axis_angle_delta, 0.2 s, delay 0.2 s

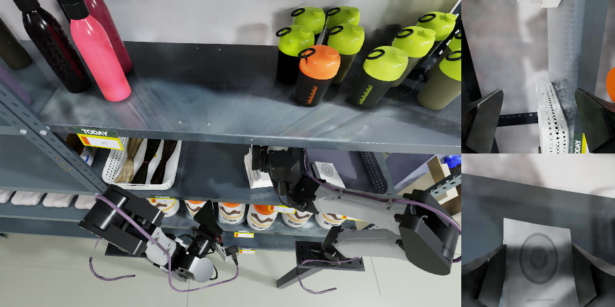R 286 -93 164, 95 21 -22, 21 -98 0, 71. L 99 82 73, 89 -45 -8, -6 4 -100, 87. Camera -177 1 820, 56 3 -83, 6 -100 0

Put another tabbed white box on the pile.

right position: -0.1 -0.1 0.0; rotation: 0.06 -1.00 -0.01 0.4; gripper: 3.2
left position: 0.0 0.0 0.0; gripper: 8.7
